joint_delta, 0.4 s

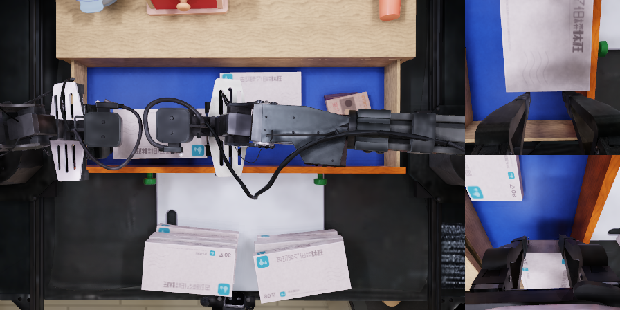R joints -5 17 -2 0 53 -4, 42 41 127, 1 35 -94, -100 1 -1, 35. L joints 10 -32 49 -3 52 8, 34 230 130, 1 -34 -94, -100 -4 1, 35. Camera 1 -3 755, -1 1 -100, 0 -100 -1

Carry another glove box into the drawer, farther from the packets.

R471531521524433458499 L583544553445407619499
